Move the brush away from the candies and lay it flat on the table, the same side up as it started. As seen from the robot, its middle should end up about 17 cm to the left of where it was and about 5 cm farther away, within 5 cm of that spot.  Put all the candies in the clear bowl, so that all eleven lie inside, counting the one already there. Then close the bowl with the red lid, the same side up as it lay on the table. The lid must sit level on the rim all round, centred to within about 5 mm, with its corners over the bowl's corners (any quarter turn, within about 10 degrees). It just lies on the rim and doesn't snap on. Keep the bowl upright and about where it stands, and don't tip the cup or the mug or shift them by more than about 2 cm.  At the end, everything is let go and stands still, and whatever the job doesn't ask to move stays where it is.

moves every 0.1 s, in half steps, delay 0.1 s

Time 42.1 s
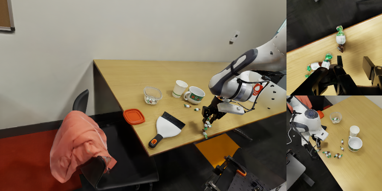C534 R643648434502600497400501492041e635494361

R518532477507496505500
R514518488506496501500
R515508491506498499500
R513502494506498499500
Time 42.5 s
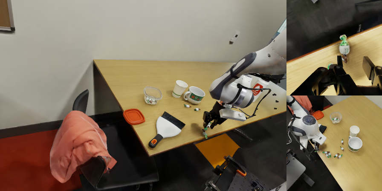C534 R643652431500600496400499491041e636495363

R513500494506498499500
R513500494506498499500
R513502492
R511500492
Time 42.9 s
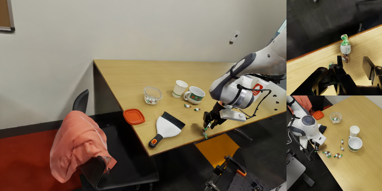C534 R644652431500600498400500491041e636495363

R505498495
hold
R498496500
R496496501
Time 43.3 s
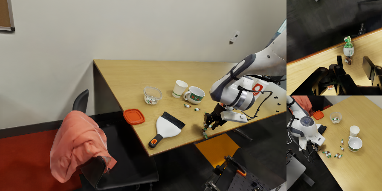C534 R645652431501600499400501490041e636495363

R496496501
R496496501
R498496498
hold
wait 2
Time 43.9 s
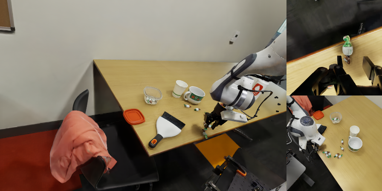C534 R645652431500600499400500490041e636495363

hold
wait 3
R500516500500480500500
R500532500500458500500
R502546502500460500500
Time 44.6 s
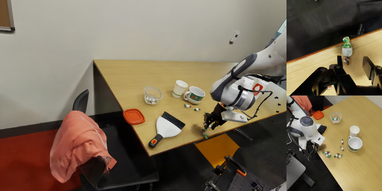C534 R644653430499600499402499482041e637495364

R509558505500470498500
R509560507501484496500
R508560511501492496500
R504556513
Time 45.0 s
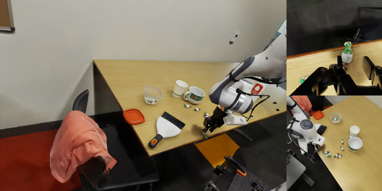C534 R645658428498600499404498471041e638498368

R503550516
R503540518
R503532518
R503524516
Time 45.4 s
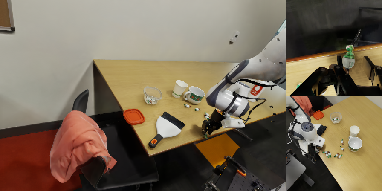C534 R645662429499600499405498470041e638501371

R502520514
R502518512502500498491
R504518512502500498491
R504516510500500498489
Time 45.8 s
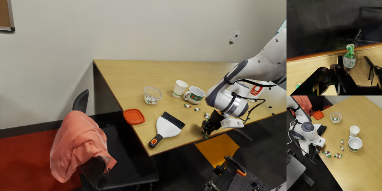C534 R645663430499600499405499470031e637502372

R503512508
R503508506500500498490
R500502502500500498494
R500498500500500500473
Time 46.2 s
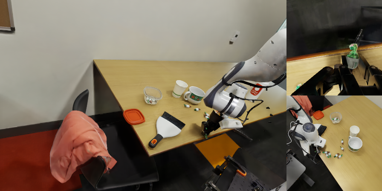C534 R645665431500600499405500470021e636503373

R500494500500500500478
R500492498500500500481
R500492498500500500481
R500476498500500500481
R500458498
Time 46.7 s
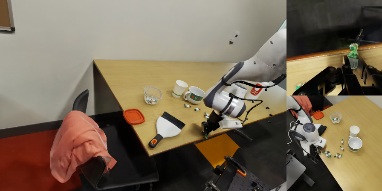C534 R645665431500600499405500470019e636503373

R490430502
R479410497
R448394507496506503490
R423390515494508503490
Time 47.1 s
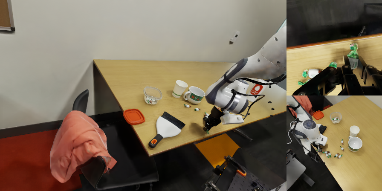C534 R644656436502600502405502469019e635499367

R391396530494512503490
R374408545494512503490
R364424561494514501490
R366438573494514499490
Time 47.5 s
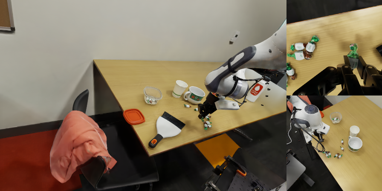C534 R625641443499600502404499473019e633495359

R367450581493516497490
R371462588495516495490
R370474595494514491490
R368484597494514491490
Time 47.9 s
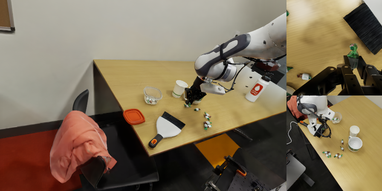C534 R604631455495600501402496479019e627498359

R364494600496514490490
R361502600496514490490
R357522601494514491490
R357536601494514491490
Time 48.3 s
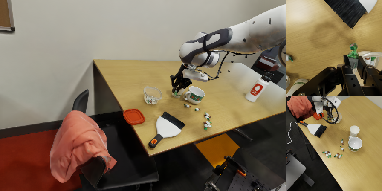C534 R582627468497600501401497485019e618510365

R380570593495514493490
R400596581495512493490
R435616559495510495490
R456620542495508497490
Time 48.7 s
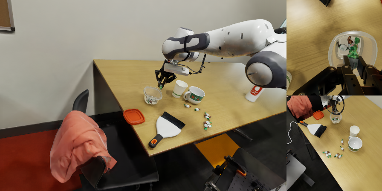C534 R565638479499600501401499489019e612530374

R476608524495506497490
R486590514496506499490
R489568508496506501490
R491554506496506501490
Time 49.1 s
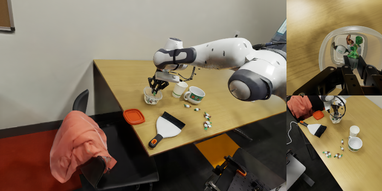C534 R564651481501600501401501490019e611542378

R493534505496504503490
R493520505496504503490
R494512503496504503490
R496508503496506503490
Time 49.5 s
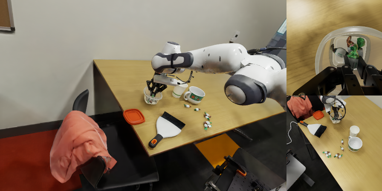C534 R563654482501600501401501490019e611545379

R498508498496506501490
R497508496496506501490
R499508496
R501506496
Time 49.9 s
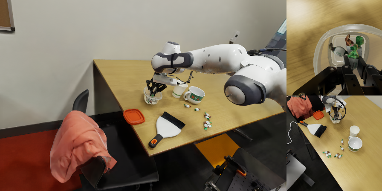C534 R562654482500600500400500492019e612546380

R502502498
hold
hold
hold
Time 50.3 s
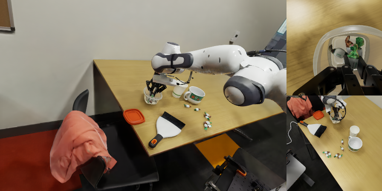C534 R562655482500600499400499493019e612547380

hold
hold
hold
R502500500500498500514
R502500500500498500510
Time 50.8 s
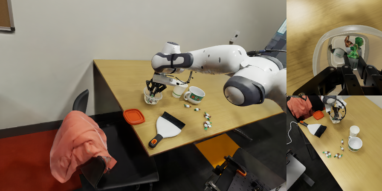C534 R562655482500600499400499493019e612547380

R502482500500498500510
R504462499
R510430498500500500500
R516400497500502500500
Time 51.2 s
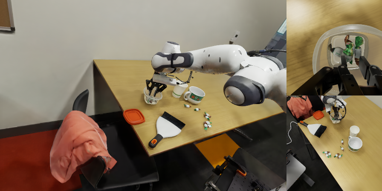C534 R562652483499600500400499492029e613545380

R552386495500512500500
R587386490502520500500
R639414481502534500500
R672440473502544502500
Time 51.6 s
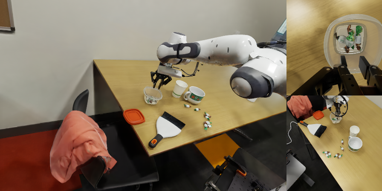C534 R570637486499600501400499499029e615535379

R692472470505550505511
R697494467507552507511
R697508465510554509509
R691514466510554509500
